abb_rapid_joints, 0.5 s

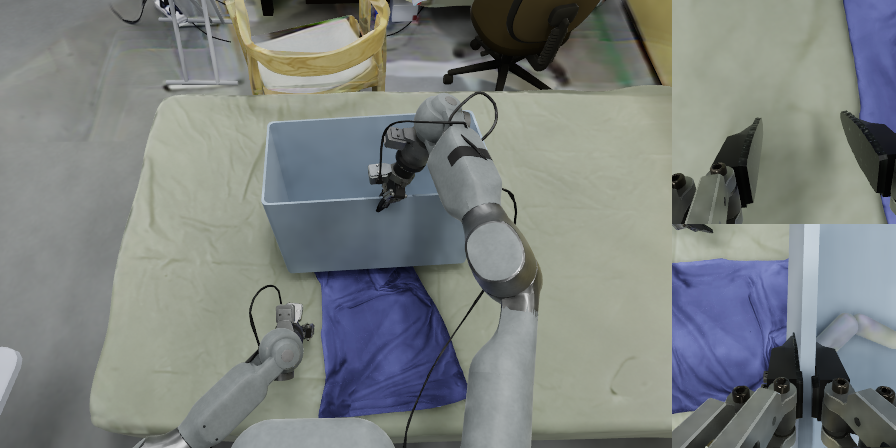R joints 34 77 -92 26 52 -5 -88, 645 -115 353, -13 33 -94, 99 8 -11, 7. L joints 52 -63 15 -103 -79 41 -64, 430 104 76, 42 -2 -91, -4 -100 0, 49. Camera 66 -30 1352, 47 2 -88, 0 -100 -2
T_ROB_R: MoveAbsJ [34.2,77.2,-91.7,25.6,52.0,-4.7,-87.5], vmax, fine, tool0;
T_ROB_R: g_MoveTo 7.0;
T_ROB_L: MoveAbsJ [52.0,-63.4,14.6,-103.5,-78.9,41.2,-64.3], vmax, fine, tool0;
T_ROB_L: g_MoveTo 49.4;

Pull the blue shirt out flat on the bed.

T_ROB_R: MoveAbsJ [37.0,80.2,-106.7,23.2,66.8,-1.7,-86.9], vmax, fine, tool0;
T_ROB_R: g_MoveTo 0.0;
T_ROB_L: MoveAbsJ [46.1,-68.2,22.0,-96.2,-82.5,36.4,-67.6], vmax, fine, tool0;
T_ROB_L: g_MoveTo 48.7;
